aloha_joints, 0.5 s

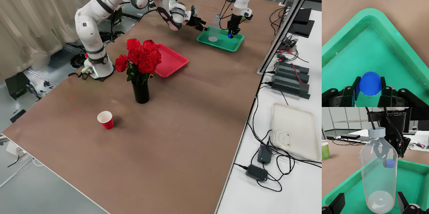R joints 49 55 16 -82 -128 139 134, 481 198 107, 81 47 -36, 49 -87 -1, 88. L joints -29 48 6 -77 -5 124 -70, 674 242 62, -1 2 -100, 75 -67 -2, 38. Camera 856 -1151 856, -32 51 -80, 87 50 -2
[-0.508, 0.835, 0.106, -1.351, -0.079, 2.163, -1.215, 0.43, 0.853, 0.953, 0.280, -1.425, -2.234, 2.423, 2.342, 1.00]

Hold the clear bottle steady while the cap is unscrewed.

[-0.493, 0.924, 0.093, -1.320, -0.093, 2.240, -1.193, 0.00, 0.865, 0.796, 0.277, -1.670, -2.249, 2.344, 2.429, 1.00]
